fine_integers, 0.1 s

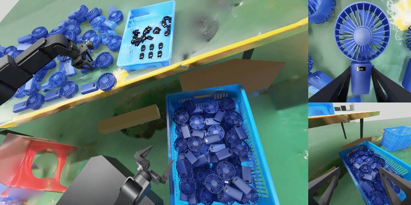R 436 -228 -78, 93 2 -36, 1 -100 -2, 99. L 603 302 27, 17 -15 -97, -67 -74 0, 47. Camera 454 -407 561, 21 46 -86, 56 -78 -28
43643,-22772,-7846,-25776,-1,-17624,9940,60268,30237,2657,28414,-10955,3224,4707

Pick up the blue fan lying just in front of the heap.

43585,-22603,-7494,-25495,5,-17531,7246,60138,29899,3087,28405,-11039,3138,357
